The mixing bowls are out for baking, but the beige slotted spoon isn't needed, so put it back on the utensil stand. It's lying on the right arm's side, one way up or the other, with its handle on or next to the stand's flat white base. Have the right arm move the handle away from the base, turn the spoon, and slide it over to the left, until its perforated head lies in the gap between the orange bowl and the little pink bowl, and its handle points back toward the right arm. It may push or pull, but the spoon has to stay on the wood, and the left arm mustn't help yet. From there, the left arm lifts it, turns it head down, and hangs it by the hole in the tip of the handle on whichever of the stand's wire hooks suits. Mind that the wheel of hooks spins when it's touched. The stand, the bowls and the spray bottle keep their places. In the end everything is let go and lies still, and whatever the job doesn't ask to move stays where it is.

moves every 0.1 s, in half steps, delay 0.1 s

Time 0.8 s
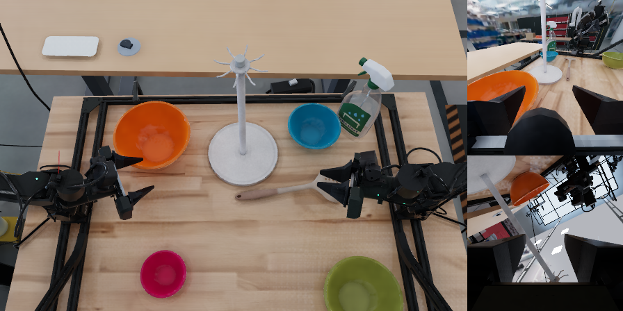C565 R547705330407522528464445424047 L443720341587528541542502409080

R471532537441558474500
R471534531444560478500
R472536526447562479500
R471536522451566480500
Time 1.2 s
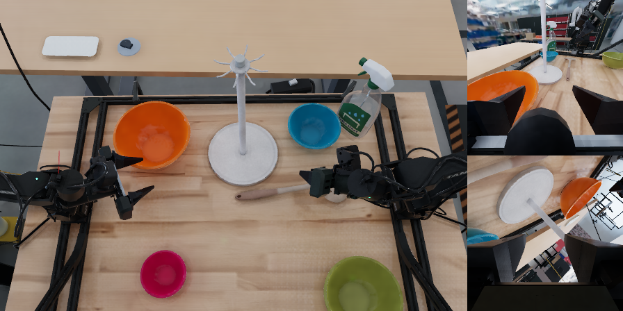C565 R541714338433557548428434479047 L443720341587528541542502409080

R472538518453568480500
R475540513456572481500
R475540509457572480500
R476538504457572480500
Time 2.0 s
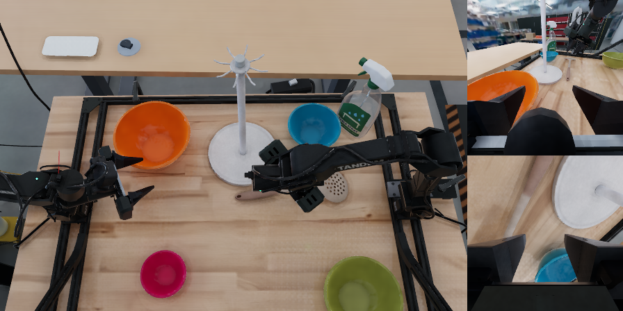C565 R530730340505594535448473581047 L443720341587528541542502409080

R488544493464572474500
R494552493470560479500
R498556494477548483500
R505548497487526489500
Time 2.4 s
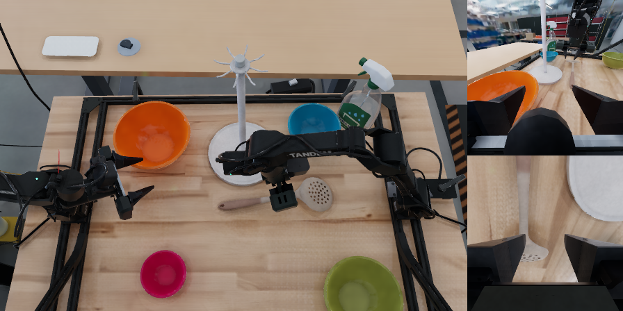C565 R529740339528596507485497599047 L443720341587528541542502409080

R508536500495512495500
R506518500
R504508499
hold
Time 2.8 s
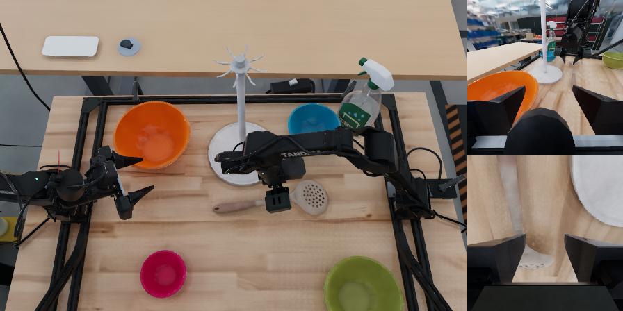C565 R530744339530595504491499600047 L443720341587528541542502409080

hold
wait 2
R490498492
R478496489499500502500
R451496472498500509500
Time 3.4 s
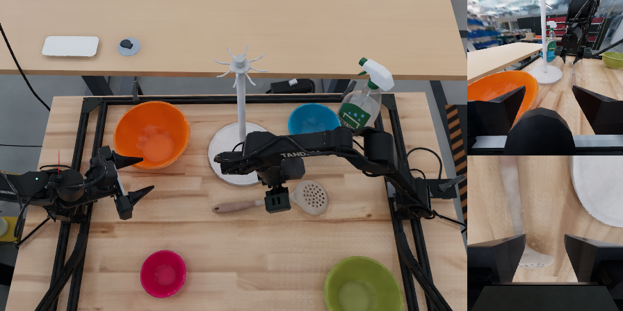C565 R528744339529596504491499600047 L443720341587528541542502409080

R433496460497500513500
R425506454499500511500
R430516455500498506500
R464536474
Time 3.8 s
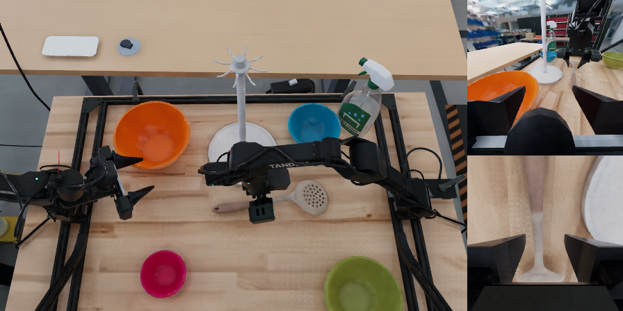C565 R514745330522597503490499600047 L443720341587528541542502409080

R496550493
R511544501
R506528500
R504510499500500500460
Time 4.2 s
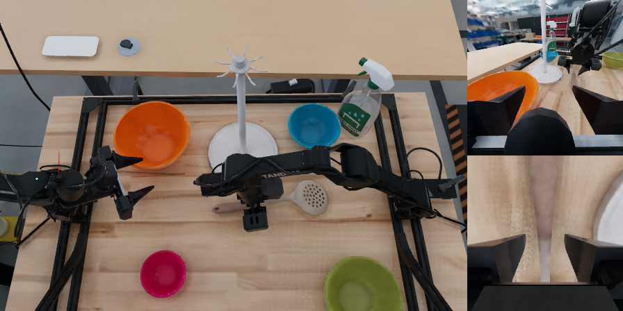C565 R514753329522597503490499600047 L443720341587528541542502409080

R500504500500500500460
R498500501500500500465
R500500500500500500484
R500500500500500500484
